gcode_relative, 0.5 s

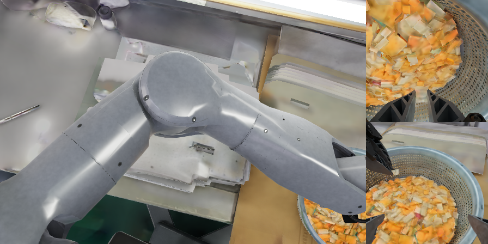R 251 -401 155, 75 31 -58, 37 -93 -1, 82. L 344 -292 109, 23 -37 -90, 89 45 5, 11. Camera 101 7 824, 32 14 -94, 40 -92 0

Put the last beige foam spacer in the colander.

T2 G91 G1 X0.1 Y-11.9 Z-25.3 A1.4 B1.0 C1.7 S0.0
